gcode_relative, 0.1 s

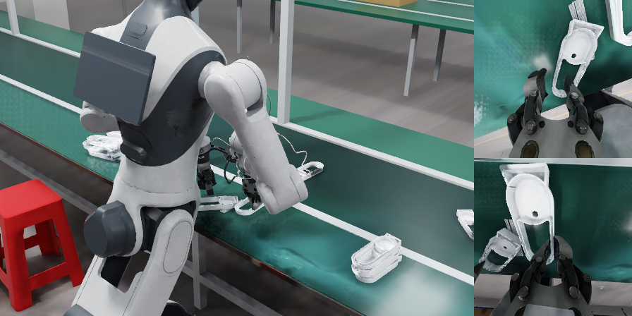R 273 -81 32, 20 3 -98, 6 -100 -2, 6. L 225 92 47, 14 -12 -98, -50 -87 4, 32. Camera -993 -1175 1011, 66 61 -43, 68 -73 0

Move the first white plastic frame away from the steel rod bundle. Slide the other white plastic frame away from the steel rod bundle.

T1 G91 G1 X0.0 Y0.0 Z0.0 A0.0 B0.0 C0.0 S0.0
T2 G91 G1 X-3.2 Y-1.3 Z0.1 A0.1 B0.2 C-3.8 S32.9
